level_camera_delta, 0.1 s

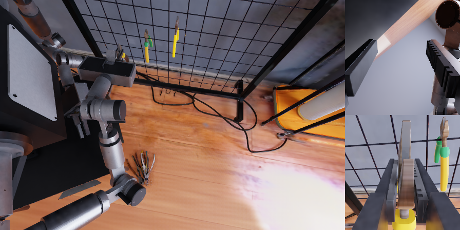R -191 486 455, 4 34 94, 99 13 -9, 11. L -322 604 164, 35 28 -90, 76 -65 9, 42. Camera 991, 2 93 37, 100 -3 0

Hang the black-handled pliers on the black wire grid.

R469484517517497489489 L465502488495503502501
